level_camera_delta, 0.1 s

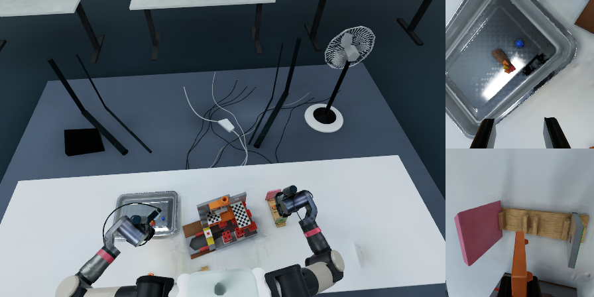R 273 1277 536, -10 94 33, 23 34 -91, 10. L -390 1257 414, -3 94 35, 76 25 -61, 46. Camera 1426, -1 82 57, 100 2 0

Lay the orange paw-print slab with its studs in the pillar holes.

R490472481519499505490 L500500500500500500501
